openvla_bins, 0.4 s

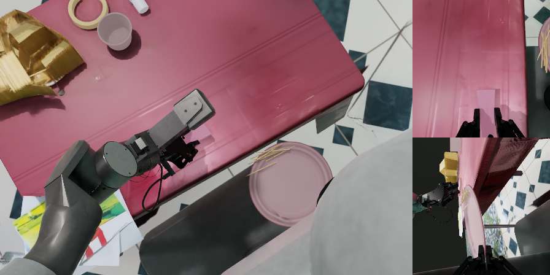R 225 112 1007, -94 -19 28, 25 19 95, 2. L -32 2 1001, 47 -16 87, 57 80 -16, 21. Camera 1017, 0 -19 -98

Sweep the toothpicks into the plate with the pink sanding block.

122 114 123 140 125 142 0 127 129 135 128 128 128 38
